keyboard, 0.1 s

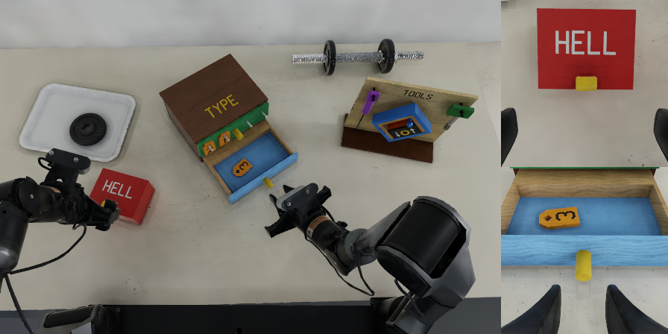R 74 816 269, -48 55 68, 82 1 57, 33. L -314 709 210, 7 97 25, 96 0 -27, 104. Camera 865, 0 92 38, 100 -1 0

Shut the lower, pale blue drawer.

R> x1
